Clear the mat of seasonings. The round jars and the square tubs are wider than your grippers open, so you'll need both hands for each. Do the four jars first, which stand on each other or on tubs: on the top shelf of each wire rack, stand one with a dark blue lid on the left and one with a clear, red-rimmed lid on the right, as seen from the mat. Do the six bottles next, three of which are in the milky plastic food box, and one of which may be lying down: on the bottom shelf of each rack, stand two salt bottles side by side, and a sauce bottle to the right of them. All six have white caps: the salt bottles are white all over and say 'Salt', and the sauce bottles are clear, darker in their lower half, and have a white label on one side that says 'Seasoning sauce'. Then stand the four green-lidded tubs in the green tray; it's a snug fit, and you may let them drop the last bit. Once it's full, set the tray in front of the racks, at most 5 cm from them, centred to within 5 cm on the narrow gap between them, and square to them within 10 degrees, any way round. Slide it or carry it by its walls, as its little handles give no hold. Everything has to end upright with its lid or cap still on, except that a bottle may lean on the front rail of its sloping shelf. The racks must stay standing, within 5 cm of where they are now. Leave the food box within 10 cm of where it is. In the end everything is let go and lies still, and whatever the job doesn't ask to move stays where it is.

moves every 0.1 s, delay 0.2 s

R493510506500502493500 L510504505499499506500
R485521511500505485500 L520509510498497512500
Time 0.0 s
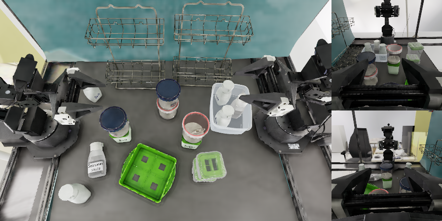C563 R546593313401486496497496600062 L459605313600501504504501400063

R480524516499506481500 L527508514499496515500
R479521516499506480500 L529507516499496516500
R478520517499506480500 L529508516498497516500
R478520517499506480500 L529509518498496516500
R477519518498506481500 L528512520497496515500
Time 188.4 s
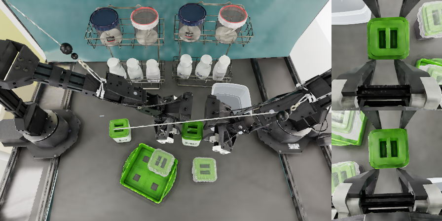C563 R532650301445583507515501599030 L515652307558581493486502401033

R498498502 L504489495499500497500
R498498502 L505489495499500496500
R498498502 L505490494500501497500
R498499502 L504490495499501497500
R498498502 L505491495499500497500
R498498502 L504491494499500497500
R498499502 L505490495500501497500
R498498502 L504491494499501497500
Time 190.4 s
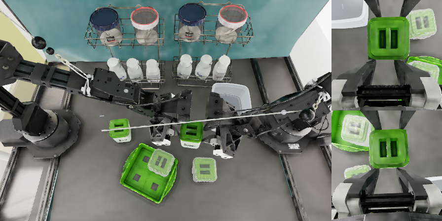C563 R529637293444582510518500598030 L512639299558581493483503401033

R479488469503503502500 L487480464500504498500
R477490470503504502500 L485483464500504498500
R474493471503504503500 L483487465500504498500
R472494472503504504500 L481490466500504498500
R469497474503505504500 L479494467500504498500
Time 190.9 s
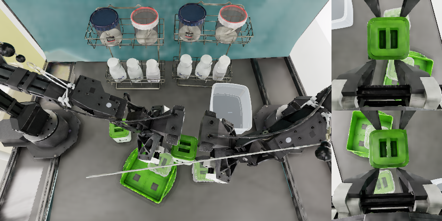C563 R522632279443581514523500597030 L505634286557582491479504402033

R467499476503505504500 L477497467500504498500
R477500487503504503500 L487497479500503498500
R476502489503504503500 L486500480500503499500
R471502487503506504500 L482502477500504499500
R476502492503504503500 L487500482500503498500
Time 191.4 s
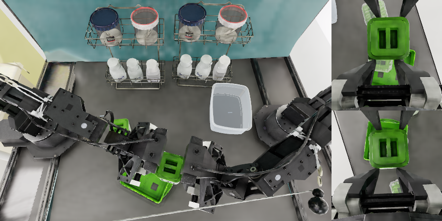C563 R511632265441579518528500596030 L495633273556582488473504404033

R474502494503505504500 L486503483500504499500
R469504493503507504500 L481505481500504499500
R466507493503507505500 L478509480500505499500
R465508496503507505500 L479511484500505499500
R470510506503507505500 L483514490499505499500
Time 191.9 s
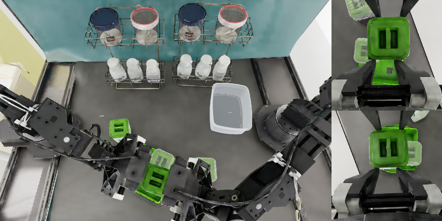C563 R501635256440577522534500594030 L484636265554583485467504406033

R473509513503508505500 L487514495499504499500
R482510518503506503500 L494515499
R489511521503505502500 L500515502500502500500
R494510521503504501500 L503514503
R496509522504504500500 L504513504
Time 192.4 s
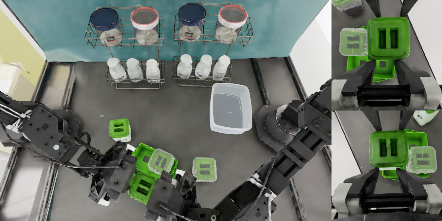C563 R493641253438574526539500592030 L478642263552583482462504408033

R497509521503504500500 L505514504
R499508520503503500500 L506513503
R500507519503503501500 L506513503
R500506519503502501500 L506513503
R501505517502502501500 L506512503
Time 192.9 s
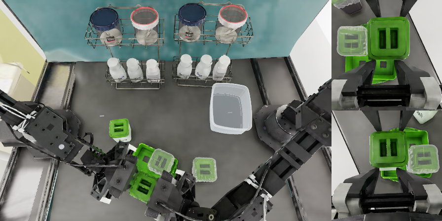C563 R494644254438574527540500592030 L478646264552583481461504408033

R501503517502502500500 L506509502500500501500
R500499516502503500500 L505507501
R499497516502503501500 L504505501
R499497516502503501500 L504504501
R500497516502503500500 L504504500
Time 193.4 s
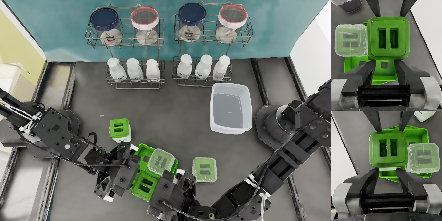C563 R494647255438574527539499592030 L479648265552584481461503408033

R499496515502502501500 L504504500
R499495513 L503502499
R498494511 L503499498
R497495510 L502498498
R496495509 L502498497
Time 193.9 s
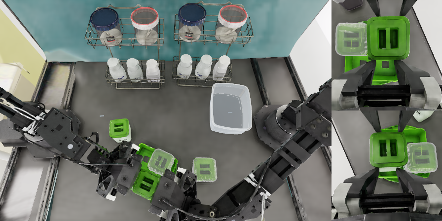C563 R495647256438573528539498592030 L479650266551584482462503407033

R496495509 L502498497
R497496509 L502498497
R497496508 L502498497
R496496509 L502498497
R496496509 L502498496
R497495508 L502498497
R496496509 L502498497
R496495509 L502498497
R500501509501503500500 L508498498500501498500
R505508509502504499500 L514497498500503497500
R504514508502504499500 L511505499501503498500
R501517507 L506511498
R499514506 L503508497
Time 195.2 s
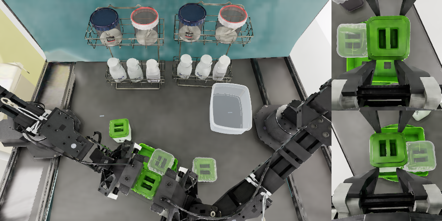C563 R496648257439573530541498591030 L481651267551585483460505408033

R499517506 L503510496
R500519506 L504511496
R500517506 L503510496
R499515506 L503508496
R500515505 L502508496
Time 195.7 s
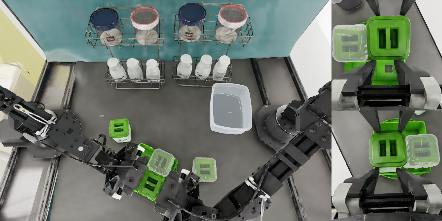C563 R498653256439573530542498591030 L482656267551584482459506409033

R499515505 L502508496
R499512506 L501505496
R499512505 L500505497
R500513505 L499506497
R500514505 L499507497500500500500
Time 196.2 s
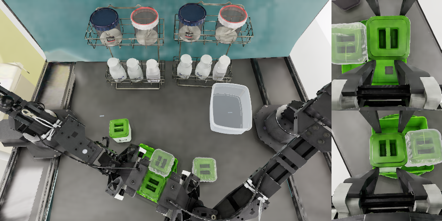C563 R498656256439573530542498591030 L483659266551584483459506409033

R500514505502500498500 L499507497
R500511505 L499504497
R500509505 L498502496
R500509505 L499501497
R500507504 L498501497
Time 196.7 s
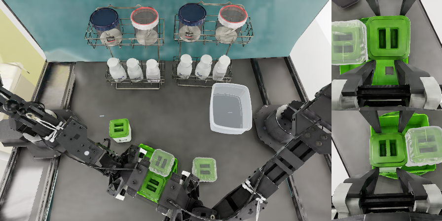C563 R498658256439573530542498591030 L483662266551584483459506409033

R499507505 L498500497
R500507505 L498500497
R500507505 L499500497
R500507504 L499500497
R500507505 L499500497
R500507504 L499500497
R500507505 L499500497
R500508505 L499500497
R500508505 L499500497
R500507505 L499500497
R500508506 L499500497
R500507504 L498500497
R500507505 L499500497
R502507503 L497500497499500501500
R503506501 L495500498
R505501499501500499500 L494498499
R507496497500500500500 L493496500500501499500
R511492495 L489494501500501500500
R515488493 L487492501
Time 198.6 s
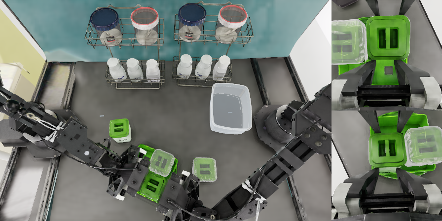C563 R498658257439573531543497590030 L482662266551584483460506409033

R515477488 L488481500499500500500
R515469484498498499500 L490472498
R513470486498497498500 L487473504
R510473491497496497500 L484477509501500502500
R507486505497493492500 L479484518501497502500
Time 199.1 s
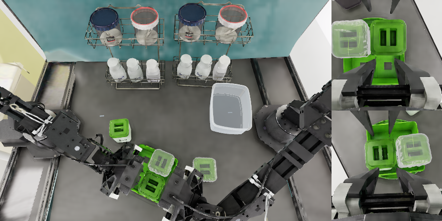C563 R500650259440573533545497589030 L480654267552583482460505408033

R503493517497491489500 L474491525501495502500
R504499515498493491500 L478498523501496502500
R502503516497493492500 L478501525501495502500
R501504514496490491500 L474503528501493503500
R498503517495489491500 L472503531501492503500
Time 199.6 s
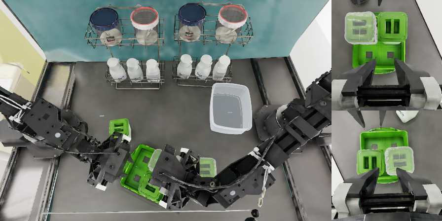C563 R498643270445579527538495592030 L472647273553583483463505407033

R494505522495490492500 L471505532501491503500
R492506521495489494500 L470507532501490503500
R491507519494489494500 L469509532501490503500
R489509517494489496500 L469511532501490503500
R486512516494489497500 L469512532501489503500
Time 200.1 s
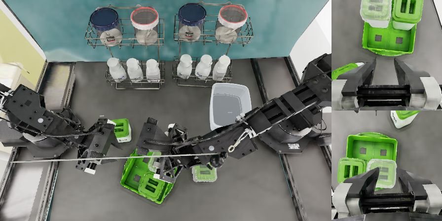C563 R493643284451585518526495596030 L462646284554583489474504404033

R483513514494488498500 L469513531501489504500
R488513502495491499500 L477512523502492504500
R486512502496491501500 L477512523502491504500
R483509504496487502500 L473514527501488504500
R481509507496487503500 L471514529501488504500
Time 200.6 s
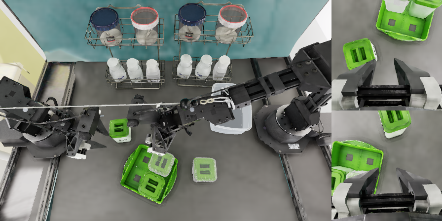C563 R487645299451587508514499599030 L452647295555583496488503401033

R480508512497488505500 L474512528501488503500
R481507507497488506500 L477511524501488503500
R482507501498489505500 L480510521501489503500
R487506492497493503500 L486510514501493503500
R487507488497494503500 L492511510501495503500
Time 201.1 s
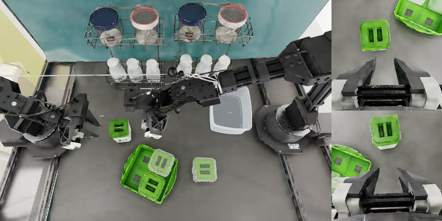C563 R479647312445583499496499600030 L442648305556583504506501400033

R486508486498493503500 L496512508501496503500
R486508485498493503500 L497511508501496503500
R488507486498495503500 L497512507501496503500
R489508483498496502500 L498513506501497504500
R490508480498497501500 L500512504501499504500
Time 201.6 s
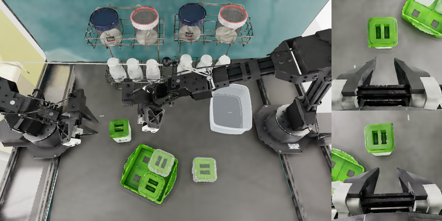C563 R475649316442581496491498600030 L442649307557582507511500401033

R490510478497497500500 L501512504501499504500
R490510478497497500500 L501512503501499503500
R490509478498497501500 L501512502501499503500
R492507478498497501500 L499511503501499503500
R494505478498497501500 L496511504501499504500
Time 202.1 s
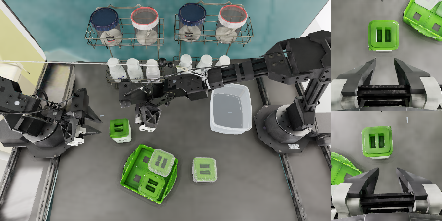C563 R473651316441581496491498600030 L444650308558581507512500401033

R495504477497497500500 L495511504501499504500
R496504477497497500500 L495510503502499505500
R496504477498497500500 L495510502502500505500
R497505477498496500500 L495510502502500505500
R497504480498497500500 L496507501
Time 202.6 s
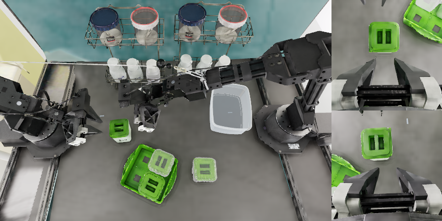C563 R472651316441581496491498600030 L444651308557582507513500401033

R498501485 L496505501
R499500492 L498503501
R499500497
hold
hold
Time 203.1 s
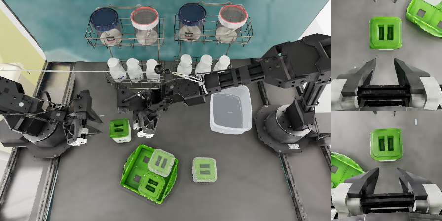C563 R471652311441580493488500599030 L443652309555583508513501401033

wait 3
R501514500500500499500 L499512501
R502528500500500497500 L499523502501500502500
R500533500 L501527502
R499531499 L504525503
R495521498500500499500 L509515502499499499500
R492512497 L514506502499499498500
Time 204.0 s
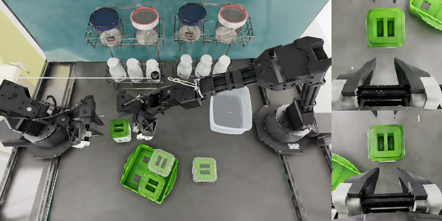C563 R470659311442581493488500599030 L443660309553584509512503401033

R490503497500499501500 L514500502
R491501497 L514497501
R494499498500500501500 L512494501499499497500
R495496499 L511491500499499496500
R495494499500500502500 L510490500499499496500
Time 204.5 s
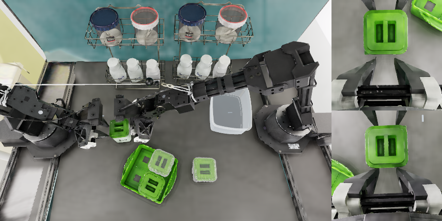C563 R466663311442581493488500599030 L447664309553584508512502401033

R495493499 L510490499499499496500
R496490499500500503500 L509490499499499496500
R495485500500500504500 L510489498498499496500
R494478501500501505500 L510487498498500496500
R493472500500500506500 L511484498498500495500
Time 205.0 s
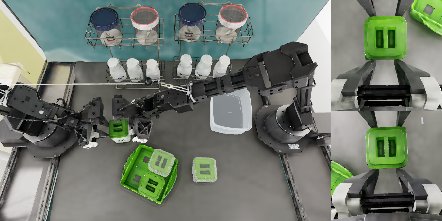C563 R466663311441581493487500599030 L447663309554584508512502401033

R492467501500500506500 L512480498499499495500
R492464501500501506500 L512476498499500494500
R493460500500500506500 L511472498499500494500
R493457500500500506500 L512468498499500494500
R494457499500501506500 L511467497499500495500
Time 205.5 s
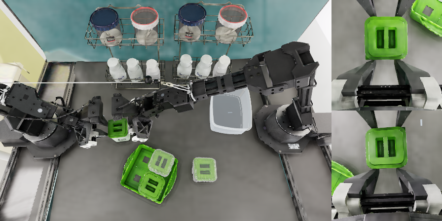C563 R465660311441581493487500599030 L447660309554584508513501401033

R494456500500501506500 L510467497499501495500
R496460499500500505500 L509470497499501495500
R497465499500500505500 L507475498499500496500
R497471500500500505500 L508480498499500496500
R497476499499501504500 L508485498499500496500
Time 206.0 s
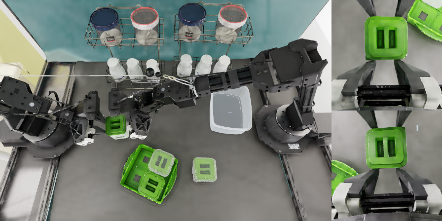C563 R466653311441581493487499599030 L447653310554584508513501401033

R496478499499501504500 L508487498499501496500
R497479499500501504500 L508487498499501496500
R497482500500500504500 L508488498499500496500
R499485500500500503500 L508488499499499496500
R499491500 L507490499499500496500
